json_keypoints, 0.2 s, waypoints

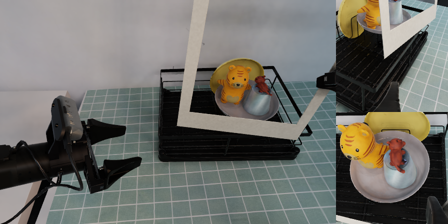R 336 -283 301, 70 16 -69, 10 -99 -13, 23. L 230 126 252, 42 -83 -36, -89 -46 2, 73. Camera 19 34 577, 67 3 -74, 0 -100 -4
{"right": {"points": [252.1, -302.3, 384.4, 334.3, -261.7, 304.1, 338.4, -304.2, 298.3]}, "left": {"points": [179.9, 226.5, 295.1, 188.8, 105.2, 252.9, 271.5, 147.7, 250.6]}}

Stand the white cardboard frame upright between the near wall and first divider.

{"right": {"points": [245.2, -310.3, 390.1, 335.7, -281.9, 315.9, 338.8, -301.7, 314.9]}, "left": {"points": [180.2, 226.8, 294.9, 188.5, 105.2, 252.6, 272.4, 148.3, 250.4]}}
